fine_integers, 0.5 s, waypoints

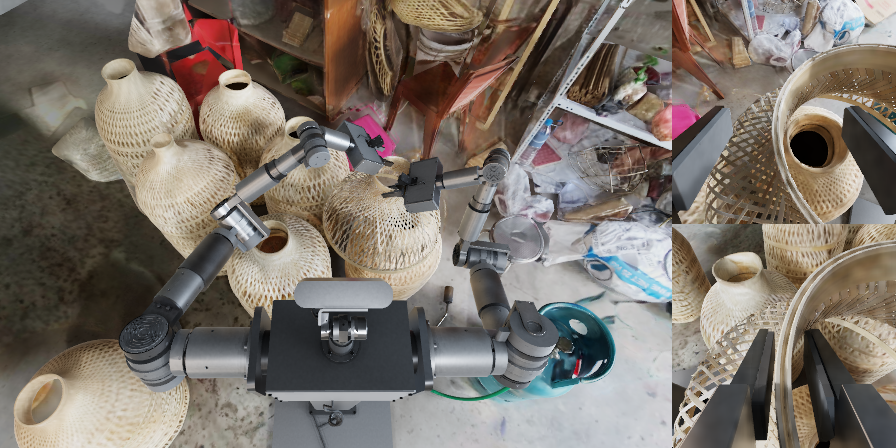R 464 -147 852, 19 79 -58, 97 -23 -1, 14. L 573 -145 885, 27 -74 -62, -94 -34 0, 55. Camera -142 29 1736, 49 -2 -87, -1 -100 2
46376,-14719,85195,-18683,-14659,-9555,1359,57292,-14461,88480,20060,-14025,9746,5499

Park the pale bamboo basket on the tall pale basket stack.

46358,-14702,85191,-18687,-14647,-9552,0,58258,-16500,85286,20355,-14200,9388,5465
